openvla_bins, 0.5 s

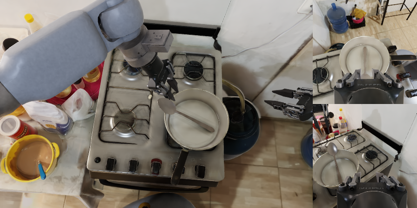R 330 -21 714, -57 -23 79, 67 -68 29, 39. L 53 -27 720, 45 49 74, -35 87 -36, 28. Camera 1041, 3 -36 -93

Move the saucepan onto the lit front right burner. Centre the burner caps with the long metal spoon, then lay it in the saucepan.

128 128 128 128 128 128 96 124 120 114 128 128 128 72
